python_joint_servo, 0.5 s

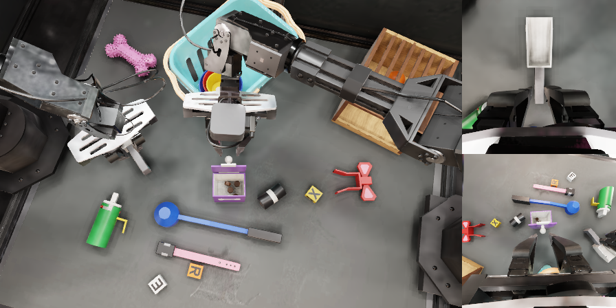R joints -19 43 -35 28 101 -121, 61 23 115, -56 -12 -82, -23 97 2, 33. L joints 6 -9 47 2 53 -134, 30 216 59, 0 0 -100, 75 -66 0, 27. Camera -115 -29 700, 28 8 -96, 24 -97 -1
right.servo_j([-0.336, 0.749, -0.613, 0.497, 1.757, -2.117])
right.gripper.move(0.033)
left.servo_j([0.107, -0.156, 0.814, 0.036, 0.920, -2.333])
left.gripper.move(0.027)

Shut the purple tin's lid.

right.servo_j([-0.312, 0.740, -0.559, 0.494, 1.718, -2.129])
right.gripper.move(0.034)
